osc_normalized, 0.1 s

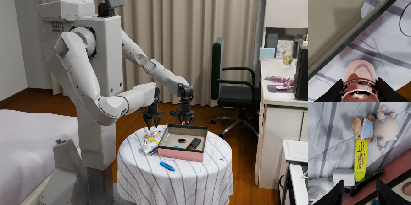R 351 9 97, 0 0 -100, 60 80 0, 44. L 483 213 48, -1 0 -100, -82 57 0, 46. Camera 981 -1647 888, -33 88 -34, 94 35 0

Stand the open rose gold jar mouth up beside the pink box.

[0.028, 0.008, -0.101, 0.044, -0.033, -0.016, 0.00, 0.000, 0.000, 0.000, 0.000, 0.000, 0.000, -0.36]
